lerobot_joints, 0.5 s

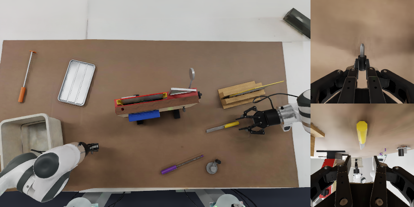R joints -18 24 -10 -116 46 88 28, 456 -427 68, -21 85 -48, -97 -24 0, 47. L joints -49 -24 35 -163 23 144 139, 352 317 42, 5 -1 -100, -17 98 -2, 16. Camera 451 16 885, 13 -3 -99, -1 -100 3
{"right_j1.pos": -17.8, "right_j2.pos": 23.5, "right_j3.pos": -9.7, "right_j4.pos": -116.4, "right_j5.pos": 45.6, "right_j6.pos": 88.1, "right_j7.pos": 27.5, "right_grip.pos": 54, "left_j1.pos": -48.9, "left_j2.pos": -23.6, "left_j3.pos": 34.9, "left_j4.pos": -162.7, "left_j5.pos": 23.5, "left_j6.pos": 144.5, "left_j7.pos": 138.7, "left_grip.pos": 18}

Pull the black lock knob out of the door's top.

{"right_j1.pos": -17.8, "right_j2.pos": 23.5, "right_j3.pos": -9.7, "right_j4.pos": -116.4, "right_j5.pos": 45.6, "right_j6.pos": 88.1, "right_j7.pos": 27.5, "right_grip.pos": 54, "left_j1.pos": -51.5, "left_j2.pos": -18.7, "left_j3.pos": 36.3, "left_j4.pos": -162.5, "left_j5.pos": 21.1, "left_j6.pos": 146.8, "left_j7.pos": 140.9, "left_grip.pos": 0}
